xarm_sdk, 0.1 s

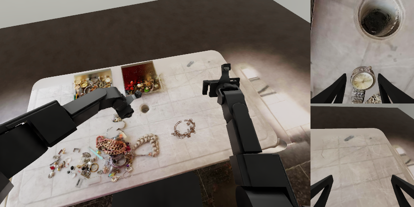R 616 -271 150, 86 -9 -50, -2 -99 15, 99. L 533 154 13, 9 -15 -99, -86 -51 0, 52. Base. Camera 217 27 650, 50 -2 -87, -2 -100 1
right.set_servo_cartesian([615.8, -270.5, 149.9, 163.8, -58.6, 12.6])
right.set_gripper_position(842)
left.set_servo_cartesian([533.5, 154.4, 13.1, -179.9, -9.9, -59.1])
left.set_gripper_position(442)
base.move(0.0, 0.0, 0.0)

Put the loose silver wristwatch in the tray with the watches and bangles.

right.set_servo_cartesian([615.8, -270.4, 149.9, 163.9, -58.6, 12.5])
left.set_servo_cartesian([533.8, 155.1, 12.9, -180.1, -9.8, -59.4])
left.set_gripper_position(394)
